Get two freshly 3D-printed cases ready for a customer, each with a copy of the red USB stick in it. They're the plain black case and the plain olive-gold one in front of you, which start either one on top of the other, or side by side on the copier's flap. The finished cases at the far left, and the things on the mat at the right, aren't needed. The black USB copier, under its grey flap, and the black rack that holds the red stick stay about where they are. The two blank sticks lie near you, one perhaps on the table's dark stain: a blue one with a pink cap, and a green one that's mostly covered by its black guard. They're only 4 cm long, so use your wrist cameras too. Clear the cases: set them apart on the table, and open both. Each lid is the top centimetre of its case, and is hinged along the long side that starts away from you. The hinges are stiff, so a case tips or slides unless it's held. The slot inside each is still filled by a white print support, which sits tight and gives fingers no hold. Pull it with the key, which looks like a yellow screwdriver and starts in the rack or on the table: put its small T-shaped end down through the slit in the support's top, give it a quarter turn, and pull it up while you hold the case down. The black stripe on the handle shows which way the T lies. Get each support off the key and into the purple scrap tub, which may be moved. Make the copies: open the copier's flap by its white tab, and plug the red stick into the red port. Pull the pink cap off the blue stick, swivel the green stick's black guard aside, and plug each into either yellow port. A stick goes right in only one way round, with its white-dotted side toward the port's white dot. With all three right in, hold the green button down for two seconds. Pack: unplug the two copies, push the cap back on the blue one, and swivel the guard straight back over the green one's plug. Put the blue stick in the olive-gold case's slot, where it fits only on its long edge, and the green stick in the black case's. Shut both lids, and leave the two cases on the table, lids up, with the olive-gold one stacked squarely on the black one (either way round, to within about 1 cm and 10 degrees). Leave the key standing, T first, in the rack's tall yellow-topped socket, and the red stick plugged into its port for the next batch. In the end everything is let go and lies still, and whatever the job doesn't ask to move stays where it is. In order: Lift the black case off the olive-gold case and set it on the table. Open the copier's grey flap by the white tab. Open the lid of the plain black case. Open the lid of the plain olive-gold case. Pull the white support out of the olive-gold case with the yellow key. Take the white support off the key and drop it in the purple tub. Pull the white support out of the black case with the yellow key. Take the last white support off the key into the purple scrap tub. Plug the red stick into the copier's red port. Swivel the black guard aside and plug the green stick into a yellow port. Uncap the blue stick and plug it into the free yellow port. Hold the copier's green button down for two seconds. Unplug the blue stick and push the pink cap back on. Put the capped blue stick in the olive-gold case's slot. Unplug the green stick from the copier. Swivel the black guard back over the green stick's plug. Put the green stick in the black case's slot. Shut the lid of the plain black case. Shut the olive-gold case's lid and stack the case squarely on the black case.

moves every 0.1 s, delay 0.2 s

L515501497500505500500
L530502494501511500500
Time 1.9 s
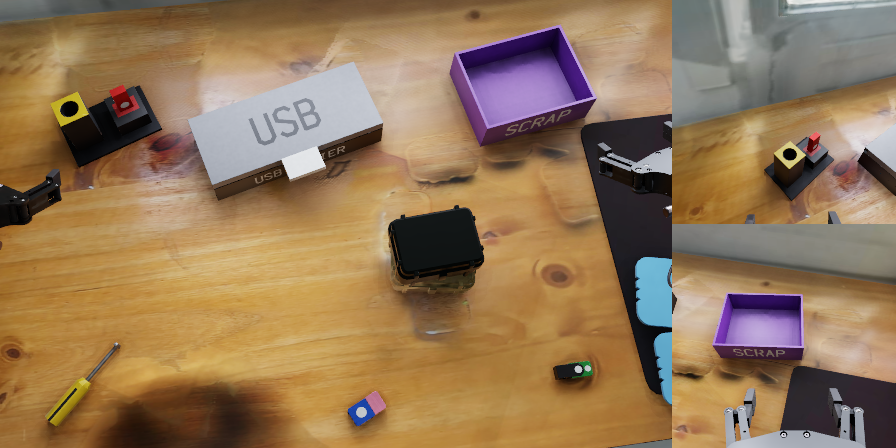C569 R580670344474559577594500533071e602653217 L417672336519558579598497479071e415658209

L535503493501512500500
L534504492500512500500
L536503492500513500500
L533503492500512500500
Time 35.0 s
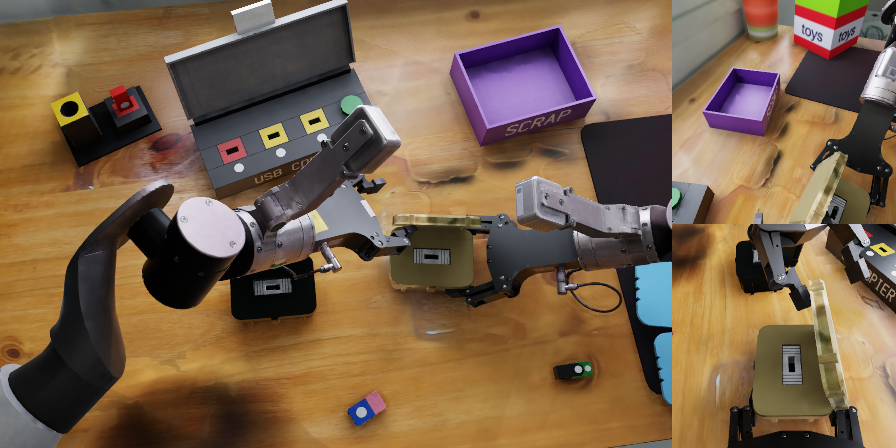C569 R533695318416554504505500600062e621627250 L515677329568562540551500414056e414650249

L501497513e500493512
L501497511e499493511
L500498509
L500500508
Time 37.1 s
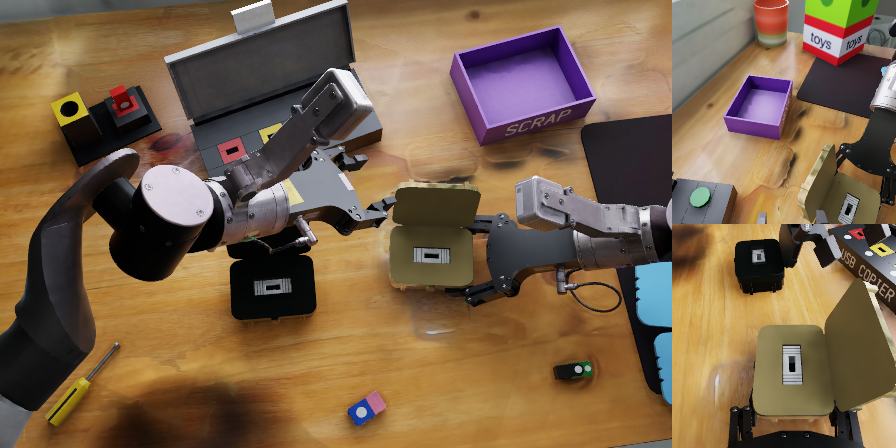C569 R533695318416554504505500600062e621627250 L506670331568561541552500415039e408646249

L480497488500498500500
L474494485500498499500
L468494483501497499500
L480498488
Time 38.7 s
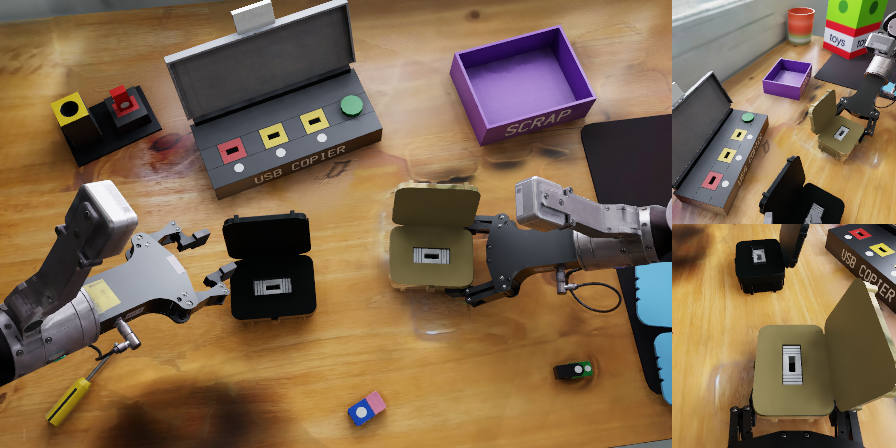C569 R533695318416554504505500600062e621627250 L467665310564553555565501424037e380614211

L477513483498496499500e513520455
L473511481500496499500
L470512479500495498500
L481509486499496499500
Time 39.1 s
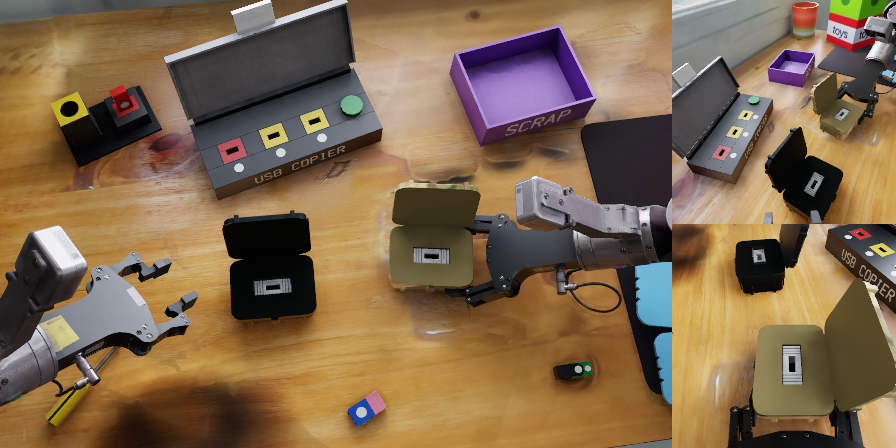C569 R533695318416554504505500600062e621627250 L458670302563554556565502424037e381611199

L481511487499496499500
L477513482501497499500
L471517478500496499500
L481511486499497499500
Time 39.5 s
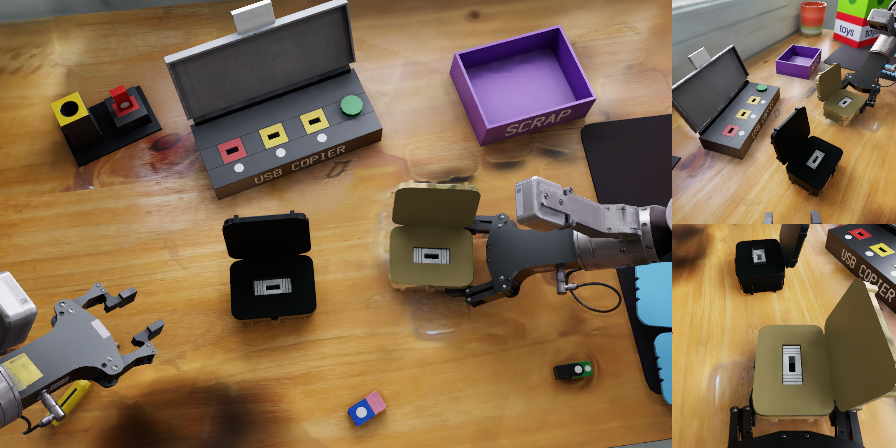C569 R533695318416554504505500600062e621627250 L450673296562552559569501427037e387613186

L481512486499497499500
L477514482501497499500
L472519478500495499500
L482512485499496500500e517505482
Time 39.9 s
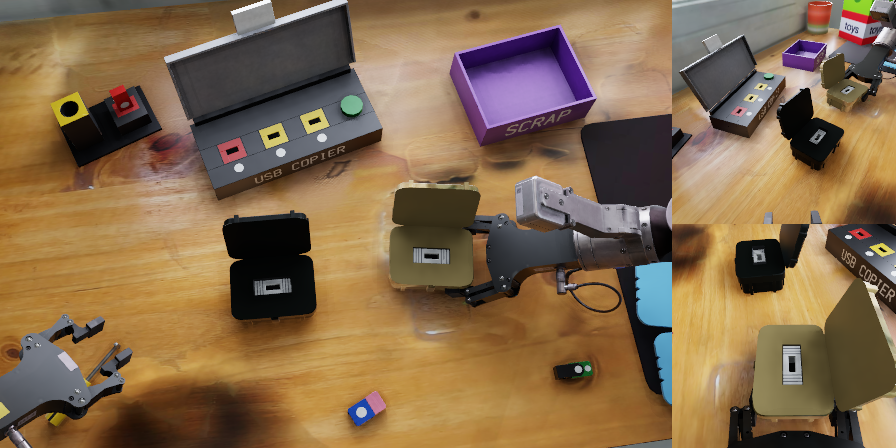C569 R533695318416554504505500600062e621627250 L441678290560550562571501430037e393612177

L483513484500497500500e518507483
L479513482502496499500
L476517479500495499500
L484513484499497499500
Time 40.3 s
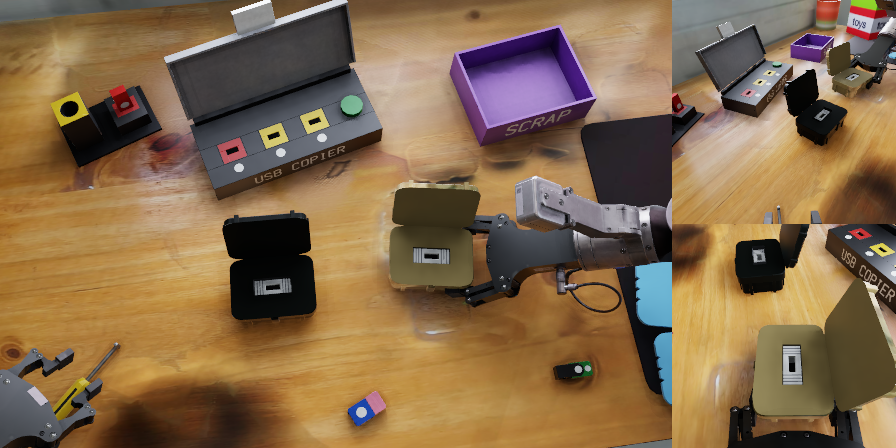C569 R533695318416554504505500600062e621627250 L433683283557549566575501434037e399613170

L487511486500498499500e515508490
L488510486e517510489
L488509489500497499500
L490506492
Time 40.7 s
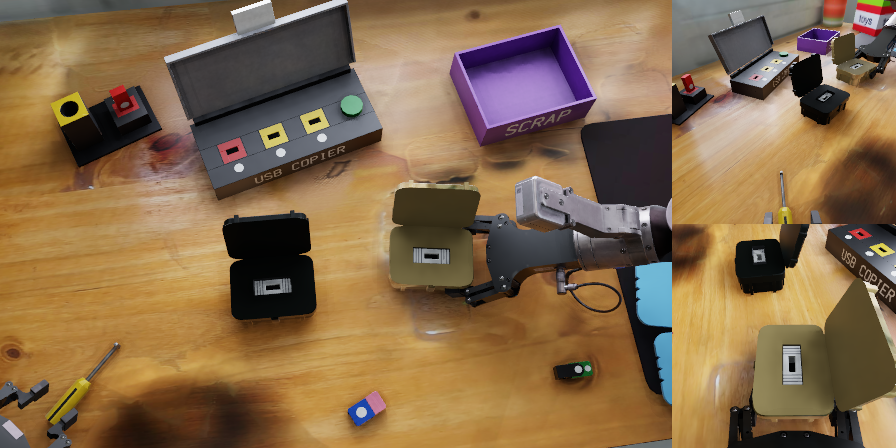C569 R533695318416554504505500600062e621627250 L427687277556548567577500436037e404614166

L493506492500498500500
L494505493e511506494
L494505493e511507495
L494504495500498499500
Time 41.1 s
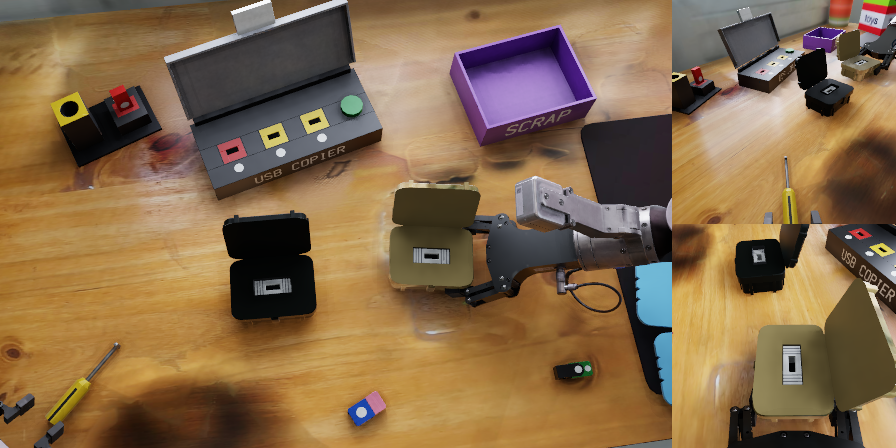C569 R533695318416554504505500600062e621627250 L425689274555547569578500438037e407615164

L494504495
L495504494
L497503496
L499502498e506504498
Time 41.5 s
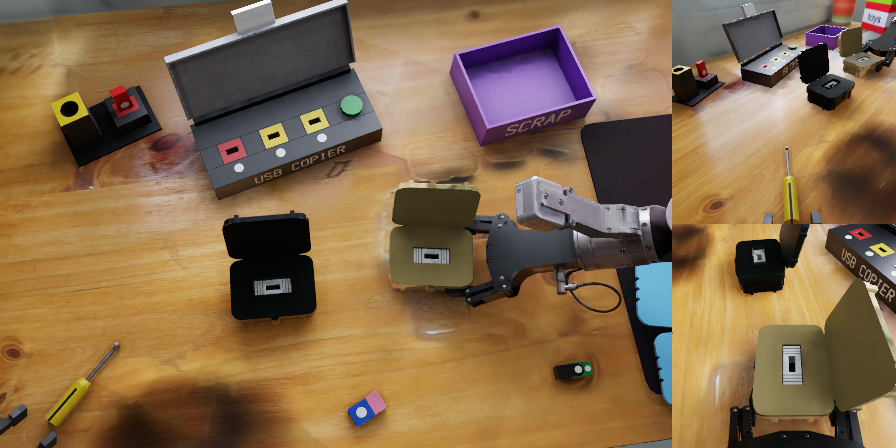C569 R533695318416554504505500600062e621627250 L422690272554547570579500439037e409617163

Le506504498
hold
hold
hold
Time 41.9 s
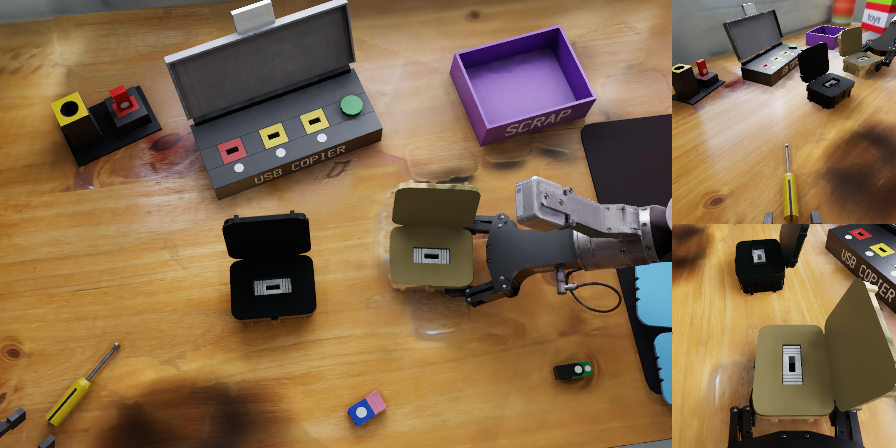C569 R533695318416554504505500600062e621627250 L422690272554547570579500439037e411618162

L503504504500498500500
L507508508
L508505506
L507503506
L506504507
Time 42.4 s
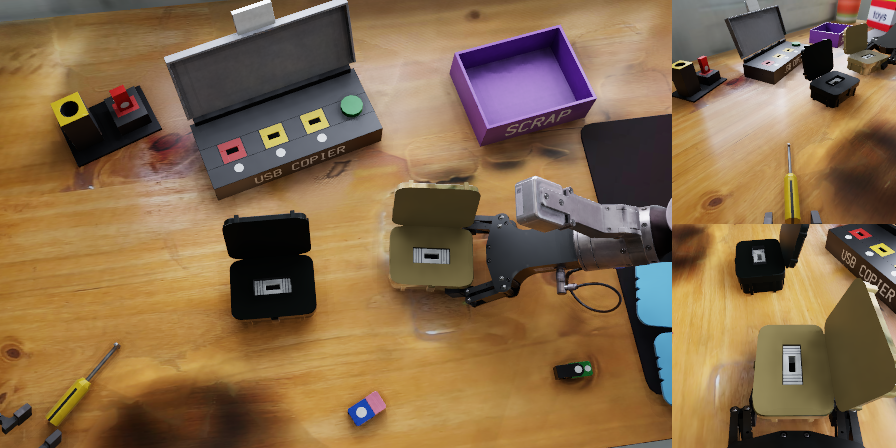C569 R533695318416554504505500600062e621627250 L424693274553547571580500441037e411620163

L507504508
L506504507
L505504506
L504504505
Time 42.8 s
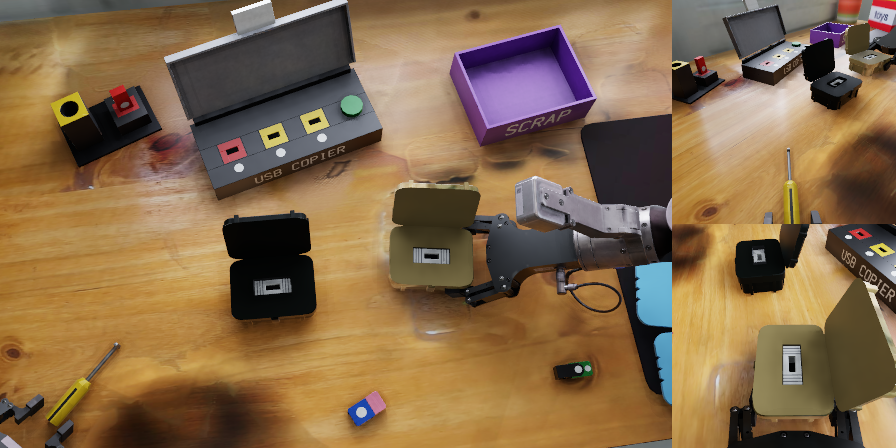C569 R533695318416554504505500600062e621627250 L426694276553547571580500441037e411622164

L503503503
L502502502
L502502503
L502502502500499500463
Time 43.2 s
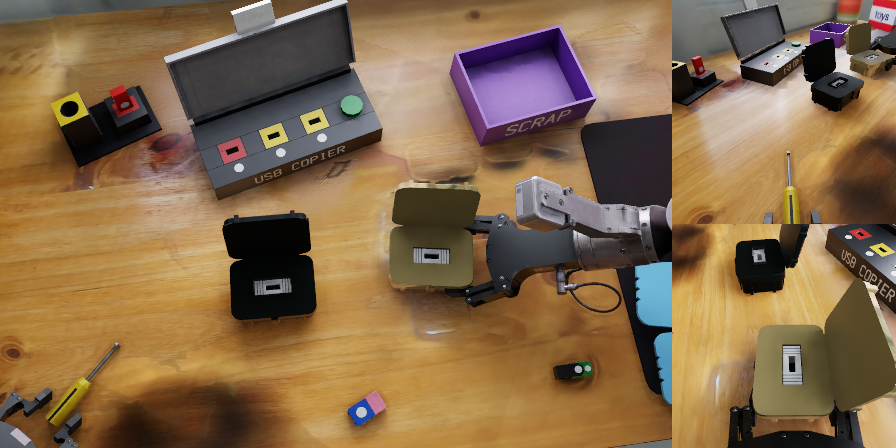C569 R532695318416554504505500600062e621627250 L427695278553547571580500440037e410623165

L501501501500499500463
L501501500500500500477
L501500500500500500486
L502500500500500500486
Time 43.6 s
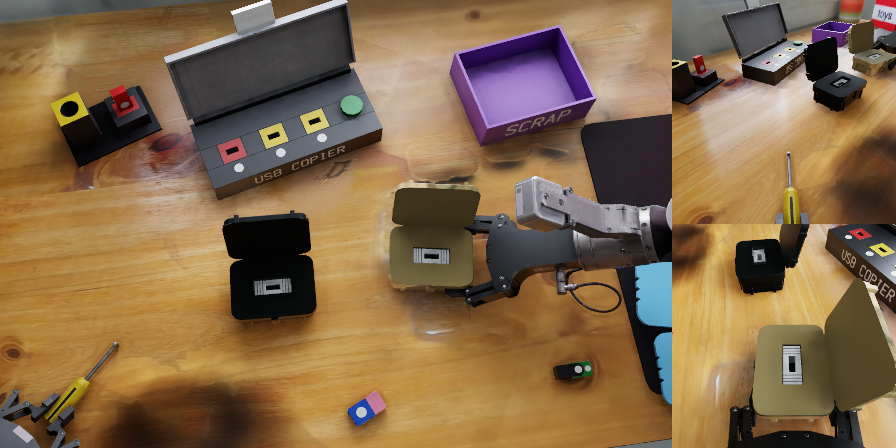C569 R532695318416554504505500600062e621627250 L427696278552547571581500441016e410623165

L501500500500500500486
L501490500
L501480500
L509481504505506503490
L516487507510511506490
L519489509512513507490
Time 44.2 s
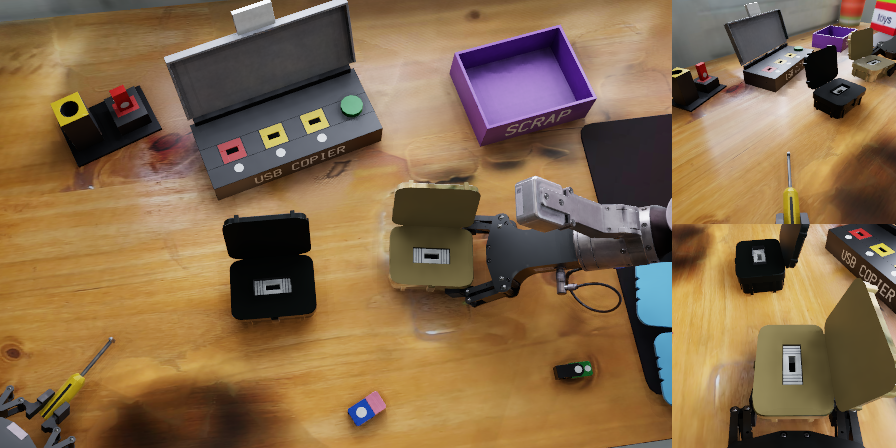C569 R532695318416554504505500600062e621627250 L428690279553546571579503439016e410622165

L520489510512514507490
L512493506507508504490
L510494505506506503490
L512493506508508505490
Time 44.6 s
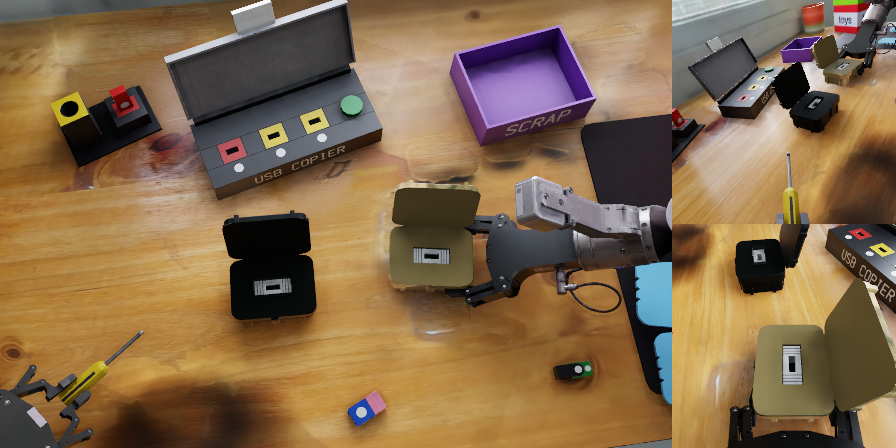C569 R532695318416554504505500600062e621627250 L434686283560541568567520429016e408624167

L512492507508508505490
L507494504505505502490
L511493505507507503490
L516490508510511507490
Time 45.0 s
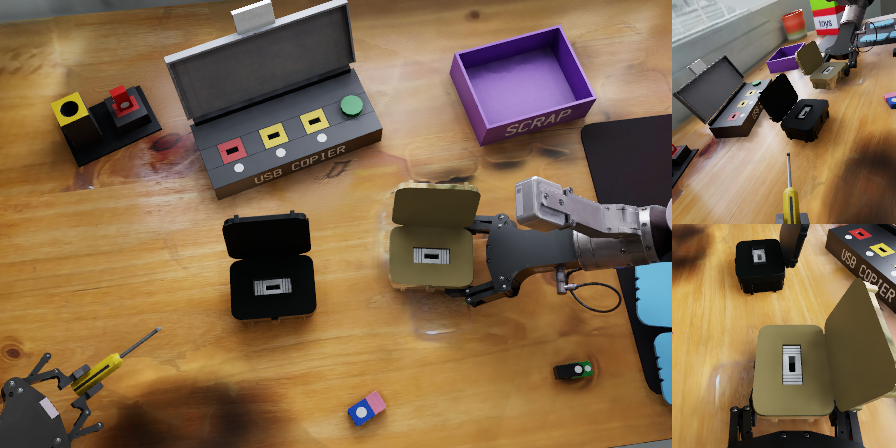C569 R532695318416554504505500600062e621627250 L438684285564538566559530425016e406626170

L511492506507507504490
L504496503503502500490
hold
hold
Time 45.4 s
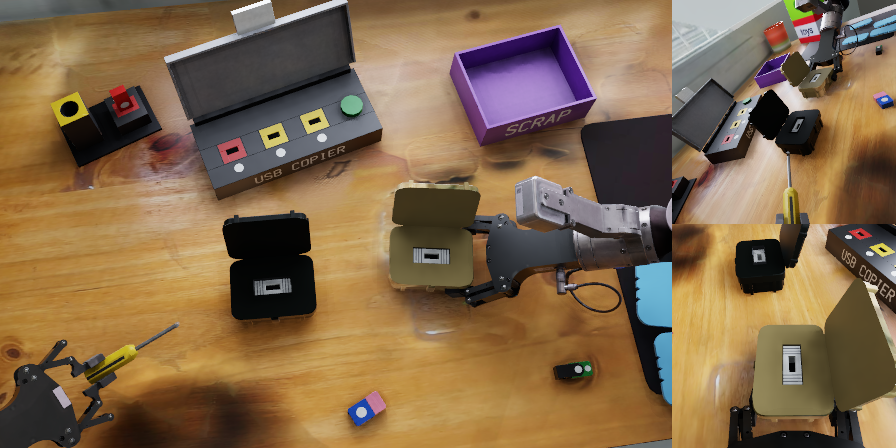C569 R532695318416554504505500600062e621627250 L442681286569536563550540423016e405627172

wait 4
L508494504505505504490
L515489507511510508490
L519485509513513509490
L518486510513513509490
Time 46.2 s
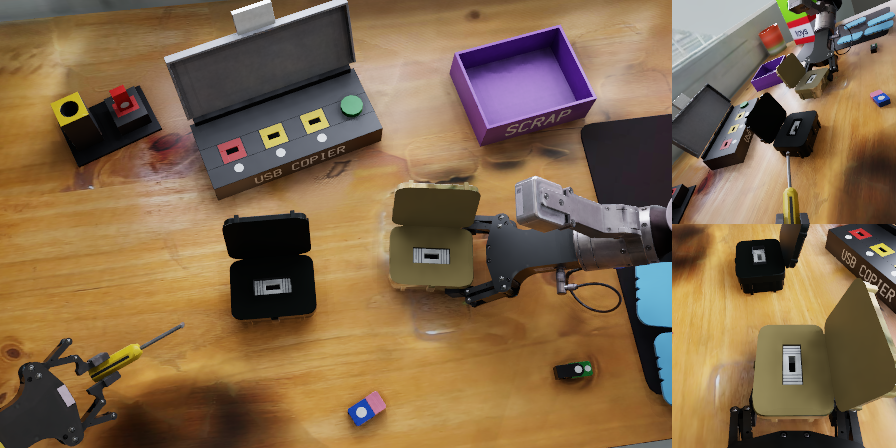C569 R532695318416554504505500600062e621627250 L445680288571535561542549423016e404628174

L518486510513512508490
L518486509513512508490
L518486508513513509490
L518485508513513509490
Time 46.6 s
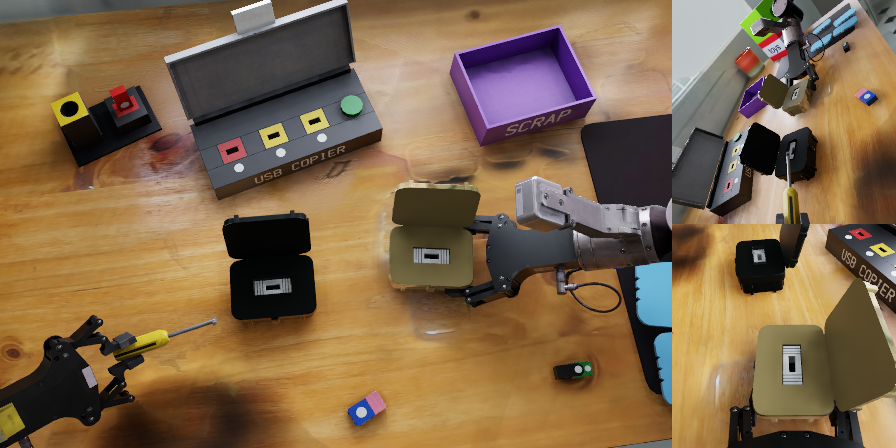C569 R532695318416554504505500600062e621627250 L452675291577534554520567428016e401631179

L518485508513512509490
L518486508514512508490
L518486508513513508490
L518486508513513509490
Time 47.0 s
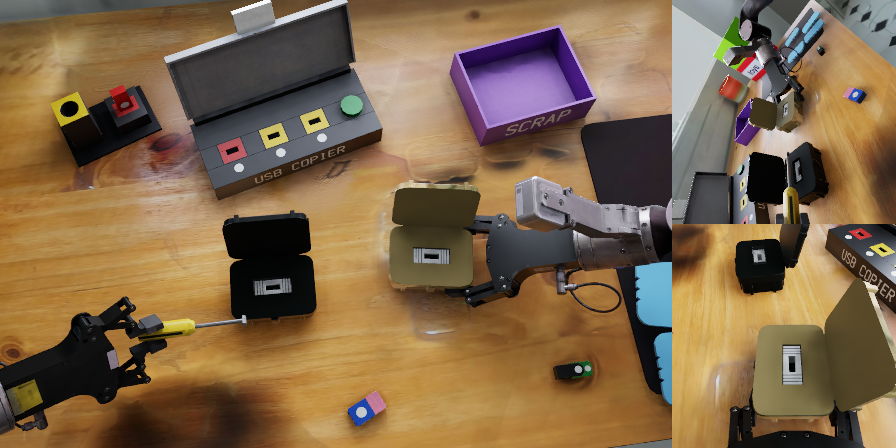C569 R532695318416554504505500600062e621627250 L459670294581535546498581441016e399635186

L518487507513513509490
L518487506513513508490
L517488506513514508490
L517488507513514508490
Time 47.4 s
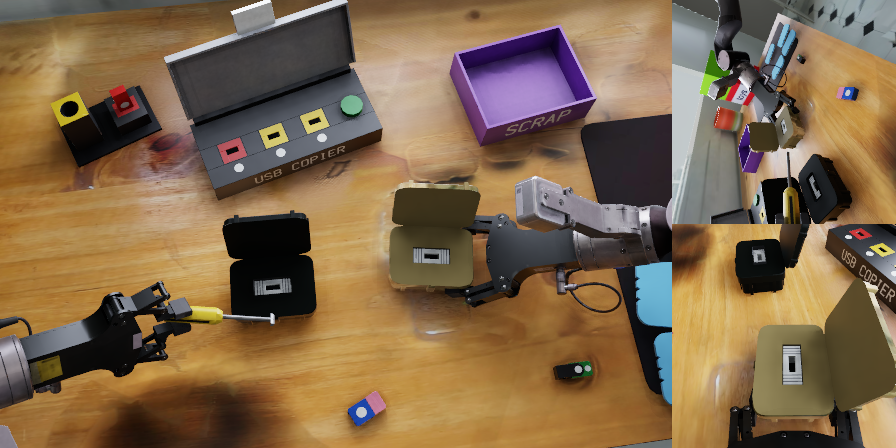C569 R532695318416554504505500600062e621627250 L466665297585538537478588459016e396638195

L517489507513513508490
L517490507513513508490
L517491506512514508490e492499531
L517491507512514508490e491497532
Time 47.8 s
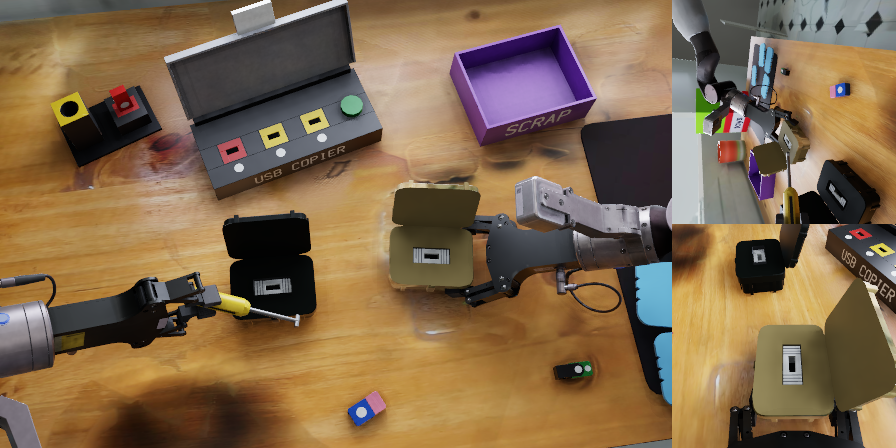C569 R532695318416554504505500600062e621627250 L473661299587542527462591482016e394640206

L516492507513514508490
L517492507513514507490
L518492507513514506490
L518493507513514506490e501499533
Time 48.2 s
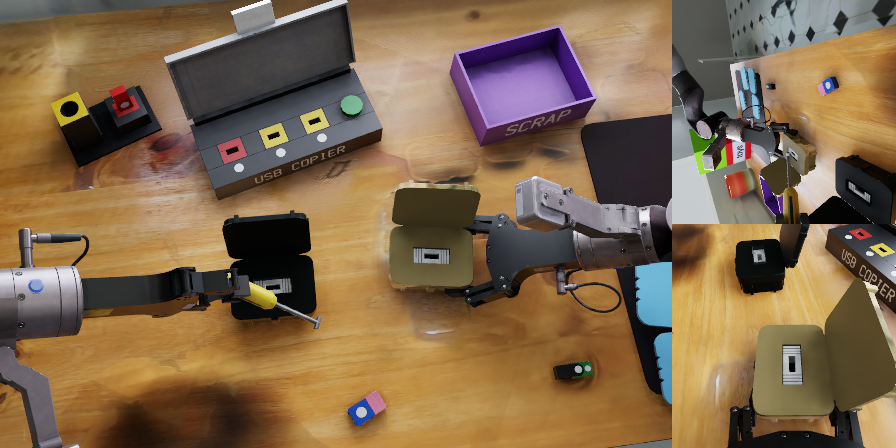C569 R532695318416554504505500600062e621627250 L480658301586548517450586507016e393641219

L519494508513514506490e500496533
L518496506512514507490
L520495507512514506490
L519496507513515506490e491475536
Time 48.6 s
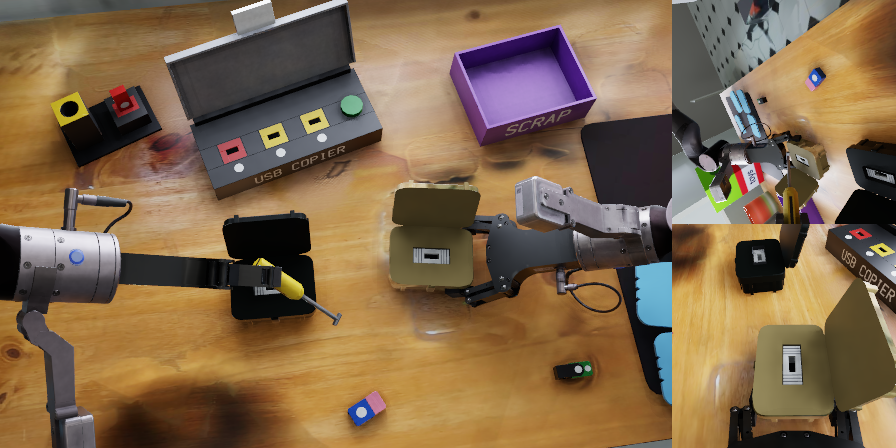C569 R532695318416554504505500600062e621627250 L487657303584554509447578533016e394639232

L518499507513515506490e494475536
L518500507512514506490
L519500507512514506490
L521499507513515506490e508484534
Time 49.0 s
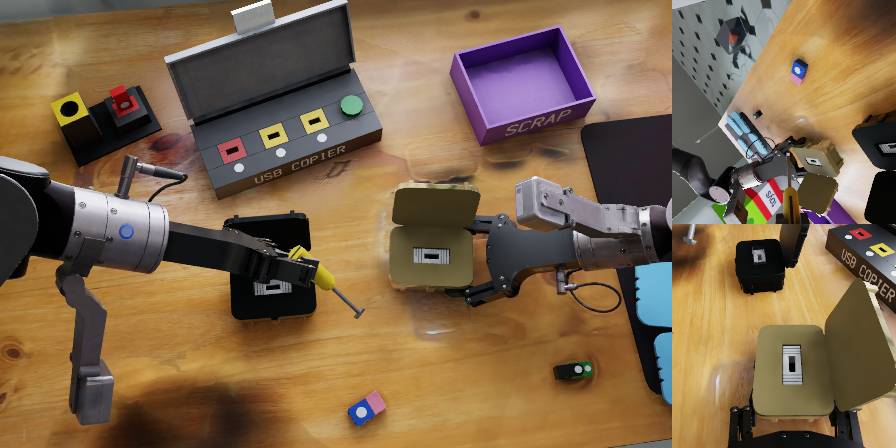C569 R532695318416554504505500600062e621627250 L495656306580560502450565558016e393632246

L522500508513514506490e510483534
L522501508512514506490
L522503507512515507490
L523504508512515507490
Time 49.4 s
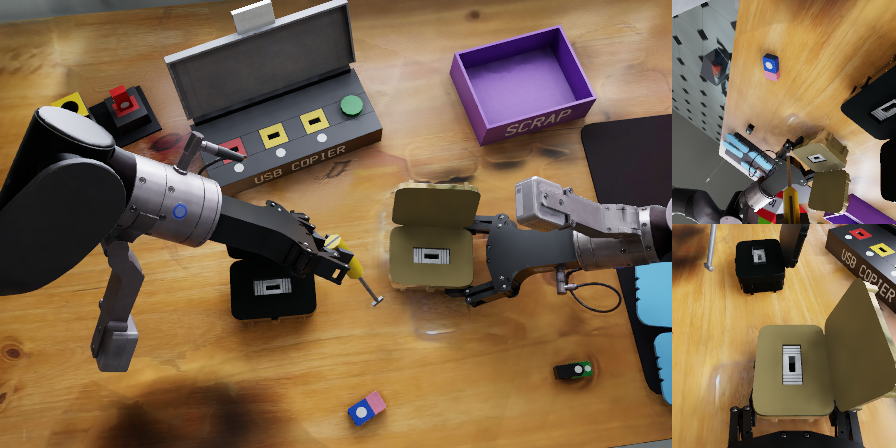C569 R532695318416554504505500600062e621627250 L503657309574567497459548578016e397626259

L524504508512514506490e514470532
L523504508512514507490e515466532
L521506509513514509490
L523507509513515508490
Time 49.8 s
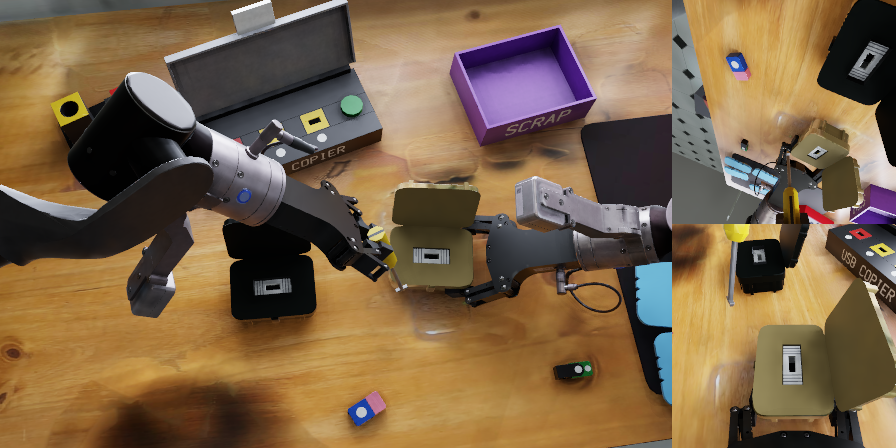C569 R532695318416554504505500600062e621627250 L512660312566575495473530592016e405618271

L522507508511514507490
L519506507509511507490e522474521
L516505506507509505490e519475516
L508502505504505503490
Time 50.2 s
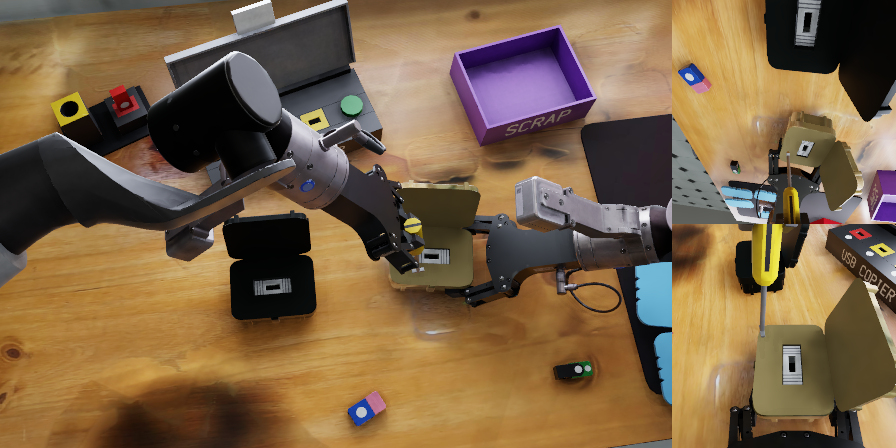C569 R532695318416554504505500600062e621627250 L521663315557582495489513599016e413609280

L506502503503503503490
L507503503504504503490
L508503502504505503490
L508503502504504502490
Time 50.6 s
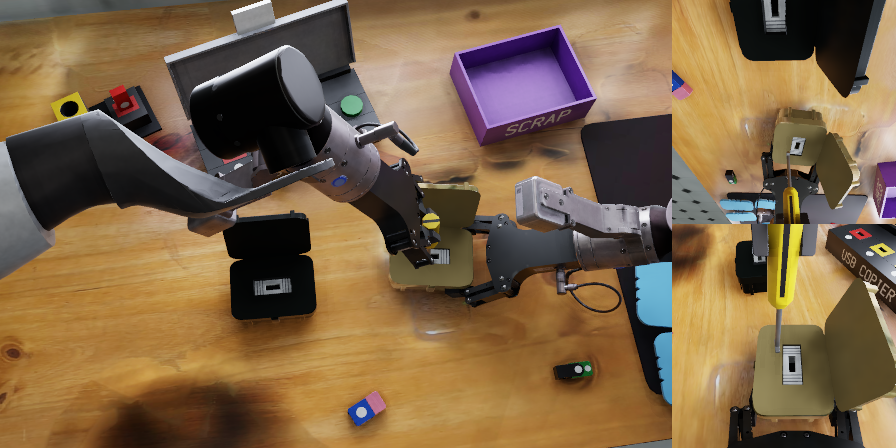C569 R532695318416554504505500600062e621627250 L524664316552585497495507600016e418603284

L508502502503504502490e510487506
L507502502503504502490e511485506
L506502505504504503490
L504501502502502502490
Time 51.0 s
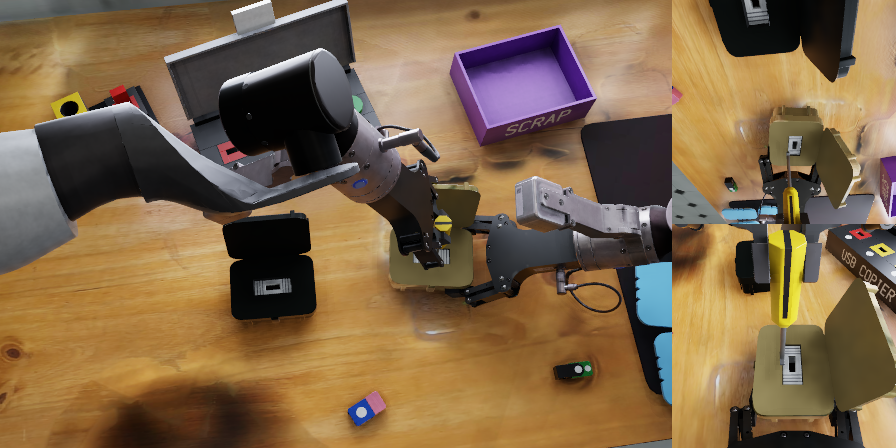C569 R532695318416554504505500600062e621627250 L526665317550587498501502600016e422600286

L502500500
hold
hold
hold
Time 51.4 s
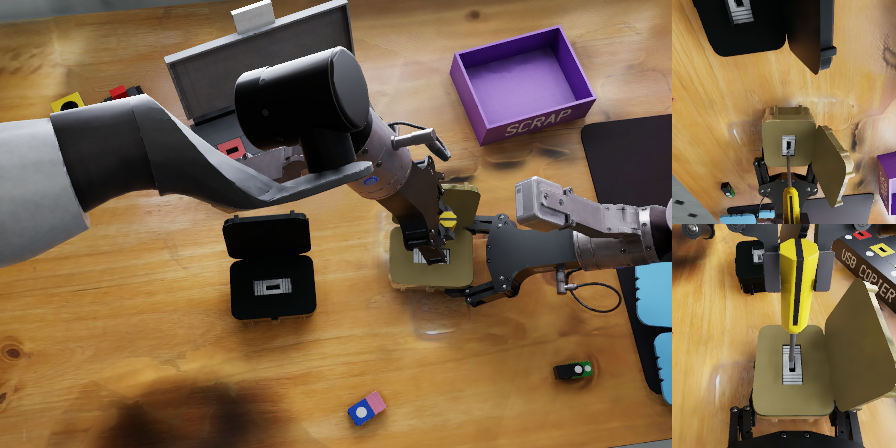C569 R532695318416554504505500600062e621627250 L527666318548588498503500600016e424598287

L500503500
L499505500500501500490
L498507500500501501490
L497506500
L499505500
L500504500
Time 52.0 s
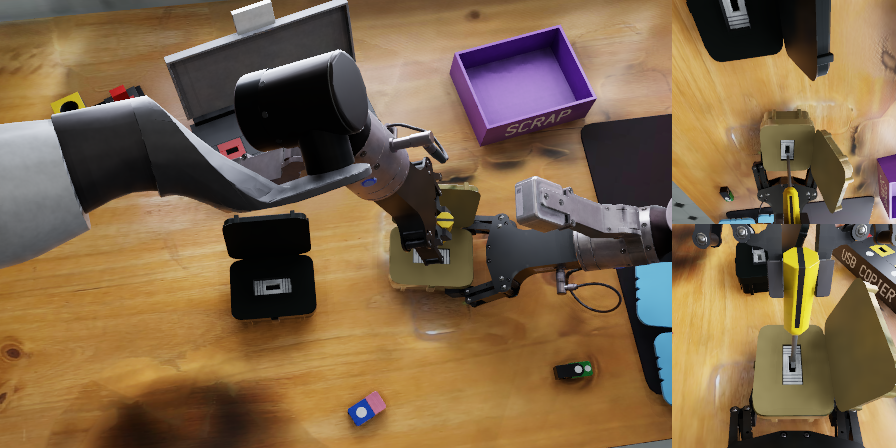C569 R532695318416554504505500600062e621627250 L526668318547588498503500600016e424598287

L500505499
L501506499e502497501
L501507499e502497501
L500506501
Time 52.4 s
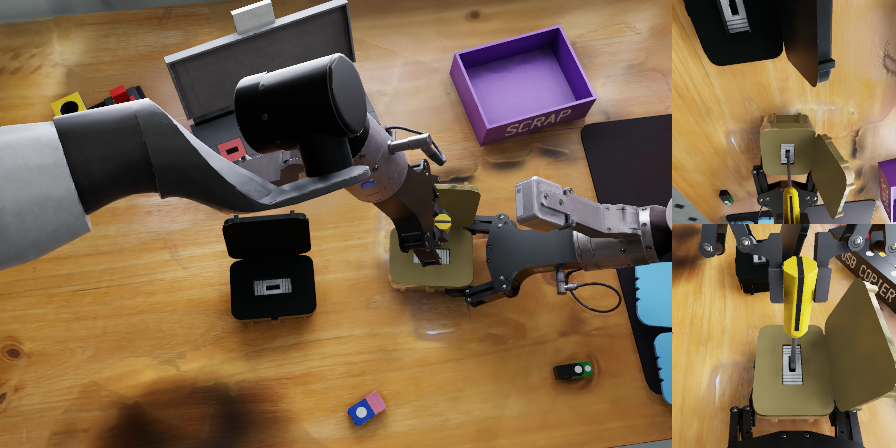C569 R532695318416554504505500600062e621627250 L526670318547588498503501600016e424599287

L500506501
L500506500
L501505499
L501503500
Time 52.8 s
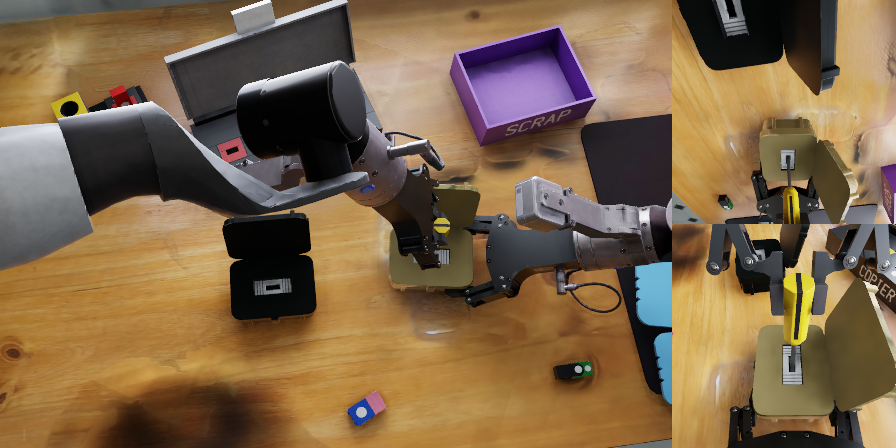C569 R532695318416554504505500600062e621627250 L526671318547588498503500600016e424598287

hold
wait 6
L500500500500493500490
L500500500500485500490
L500499498500482500490
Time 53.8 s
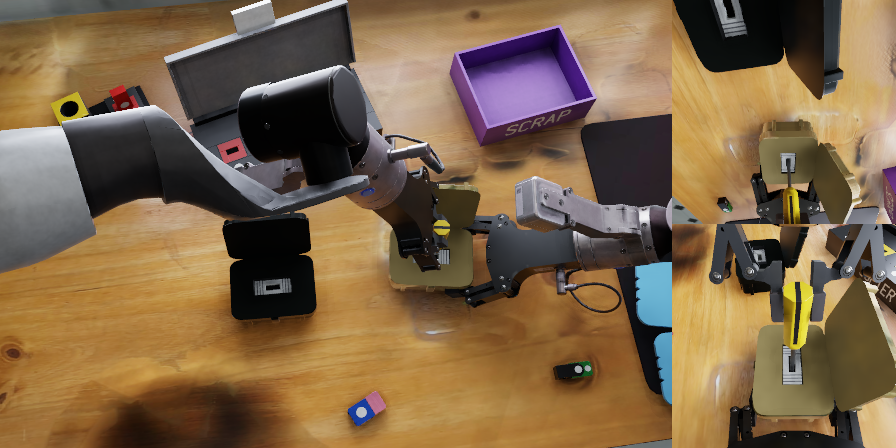C569 R532695318416554504505500600062e621627250 L526673318547588500499500600016e424601287

L500498498500481500490
L501498499500481499490e497520495
L501498499500482498490e499515496
L499499499501483500490
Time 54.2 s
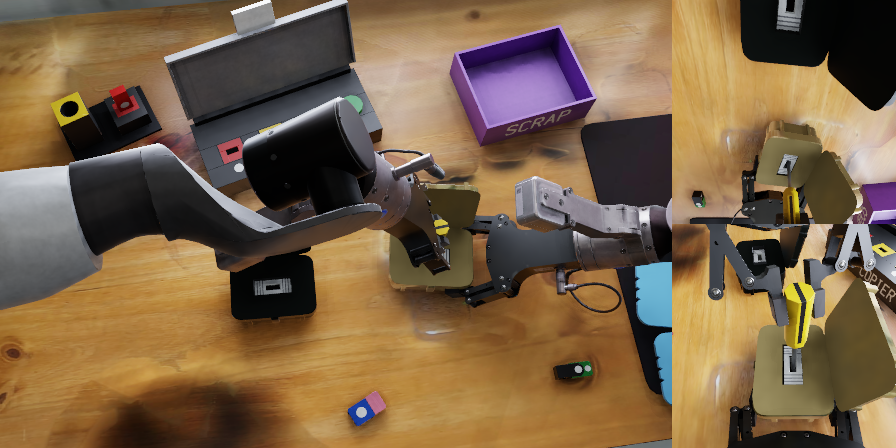C569 R532695318416554504505500600062e621627250 L526673318545588513471500596016e423611285

L500499499500482500490
L502499499500482499490e504503501
L502498499500482499490e504490505
L499498500501483501490
